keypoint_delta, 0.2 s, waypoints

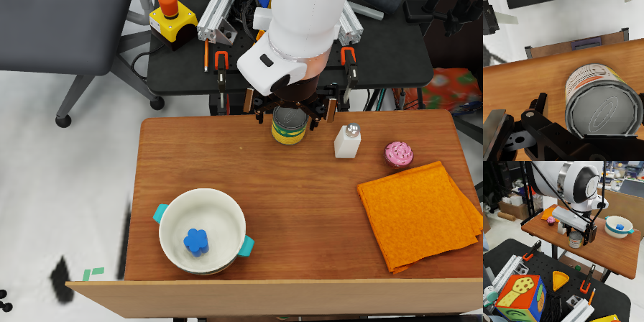R 73 616 395, 0 100 0, 99 0 -16, 87. Camera 645, -1 89 46, 100 2 0

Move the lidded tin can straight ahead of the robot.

R504497500541500493459500506
